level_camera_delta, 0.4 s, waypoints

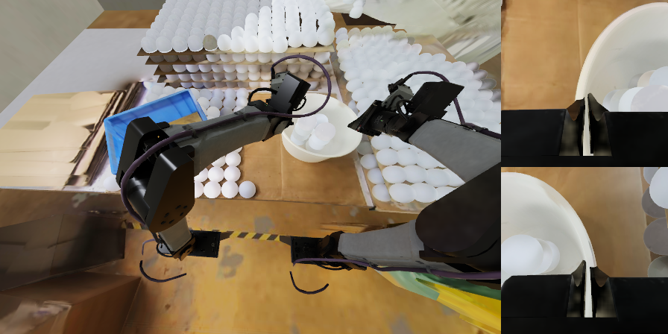R 379 430 362, -7 58 81, 95 29 -13, 4. L 109 417 387, 21 56 80, 97 -22 -10, 4. Camera 564, -2 91 40, 100 2 0

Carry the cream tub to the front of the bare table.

R484471451509495494496 L474481445506494498496
